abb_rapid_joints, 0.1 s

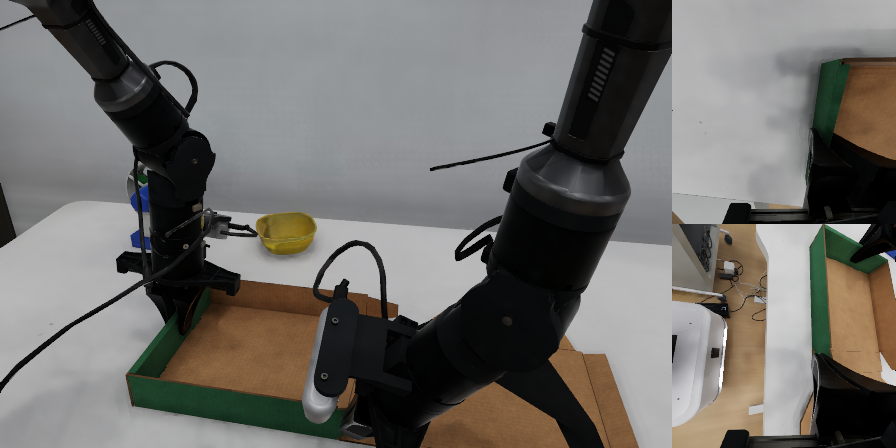R joints 50 113 -30 -12 -25 -32, 185 -17 55, 25 51 -82, 95 3 30, 0. L joints -18 122 -61 13 35 -29, 326 223 29, 0 10 -99, 0 -99 -10, 9. Camera -167 -73 435, 88 18 -45, 20 -98 0
T_ROB_R: MoveAbsJ [49.9,113.2,-29.7,-12.0,-25.1,-32.2], vmax, fine, tool0;
T_ROB_R: g_MoveTo 0.0;
T_ROB_L: MoveAbsJ [-18.4,121.7,-61.4,12.8,35.2,-29.1], vmax, fine, tool0;
T_ROB_L: g_MoveTo 8.9;

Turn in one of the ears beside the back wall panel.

T_ROB_R: MoveAbsJ [48.2,118.9,-30.5,-9.5,-31.5,-36.2], vmax, fine, tool0;
T_ROB_L: MoveAbsJ [-18.1,122.4,-61.0,13.7,33.6,-30.3], vmax, fine, tool0;
T_ROB_L: g_MoveTo 0.0;
